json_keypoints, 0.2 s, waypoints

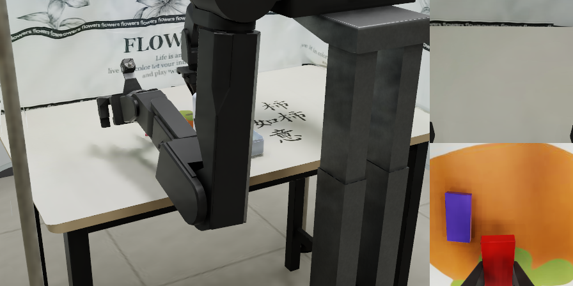R 461 31 49, -5 -1 -100, 13 99 -2, 19. L 443 245 77, 93 3 -35, 3 -100 -2, 99. Camera -872 683 601, 81 -42 -41, -46 -89 0
{"right": {"points": [466.8, 32.5, 168.5, 458.2, 11.7, 49.0, 463.2, 50.8, 48.3]}, "left": {"points": [330.6, 241.0, 119.0, 444.6, 185.8, 75.5, 440.9, 304.5, 77.5]}}

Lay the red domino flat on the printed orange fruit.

{"right": {"points": [466.2, 32.1, 157.4, 456.1, 15.0, 37.8, 461.3, 49.5, 37.5]}}
